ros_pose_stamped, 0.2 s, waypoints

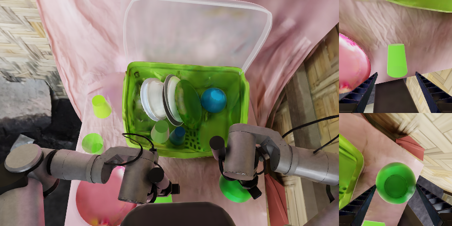R 222 -308 171, -9 -40 -91, -87 -42 27, 99. L 189 -32 106, -6 -23 -97, -4 -97 24, 95. Camera 149 14 945, 37 -11 -92, -4 -99 10
right_pose: {position: {x: 0.2217, y: -0.3084, z: 0.1705}, orientation: {x: 0.840, y: -0.500, z: 0.067, w: 0.201}}
right_gripper: {position: 0.0988}
left_pose: {position: {x: 0.1888, y: -0.0318, z: 0.1057}, orientation: {x: 0.992, y: -0.021, z: -0.026, w: 0.119}}
left_gripper: {position: 0.0949}

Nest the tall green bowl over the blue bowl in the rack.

right_pose: {position: {x: 0.2675, y: -0.2954, z: 0.2205}, orientation: {x: 0.877, y: -0.431, z: 0.058, w: 0.204}}
right_gripper: {position: 0.0809}
left_pose: {position: {x: 0.1885, y: -0.0319, z: 0.1056}, orientation: {x: 0.992, y: -0.021, z: -0.026, w: 0.119}}
left_gripper: {position: 0.0962}
